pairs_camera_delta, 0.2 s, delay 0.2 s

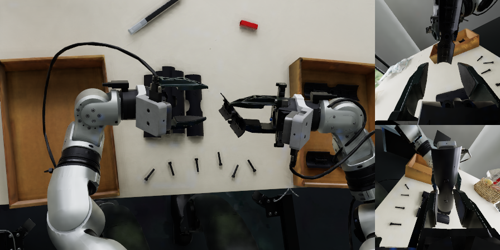R 77 -18 739, -100 -3 -1, 4 -94 -35, 25. L 21 -36 758, 98 -3 22, -5 94 34, 50. Camera 847, 21 -13 -97

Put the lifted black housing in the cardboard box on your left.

R: position x=+3 y=-2 z=-6 rotation rx=-1.0 ry=-1.7 rz=+0.5 grip=-12 | L: position x=+5 y=+1 z=+3 rotation rx=-0.1 ry=+0.1 rz=+0.4 grip=-1
